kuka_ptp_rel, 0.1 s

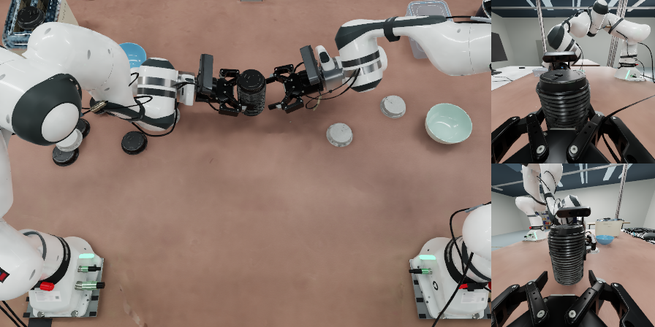R joints -19 61 53 -107 58 143 -138, 490 -32 99, -18 95 -26, 98 18 -1, 89. L joints -35 37 2 -115 -114 117 152, 479 3 120, 1 -97 -22, -100 -1 0, 84. Camera -97 15 1034, 36 1 -93, 0 -100 -1

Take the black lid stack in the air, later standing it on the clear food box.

R: PTP_REL {A1 0.89, A2 0.60, A3 0.10, A4 0.60, A5 0.18, A6 0.61, A7 -0.10}
R: GRIP(88.8)
L: GRIP(72.9)
